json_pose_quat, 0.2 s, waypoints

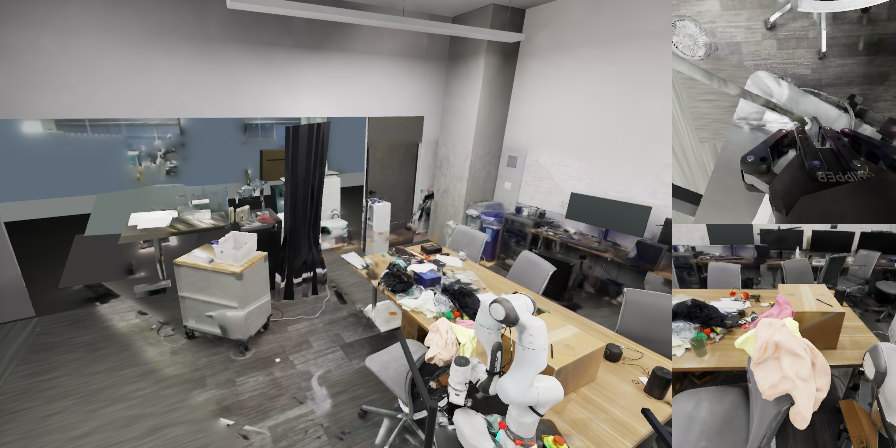R 156 230 101, -1 2 -100, 50 -87 -2, 19. Camera -1091 672 1526, 94 10 -33, 11 -99 0
{"arm": {"position": [0.156, 0.230, 0.101], "rotation": [0.010, -0.966, -0.259, 0.001], "gripper": 0.019}}

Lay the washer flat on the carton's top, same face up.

{"arm": {"rotation": [0.009, -0.966, -0.259, 0.001], "gripper": 0.000}}
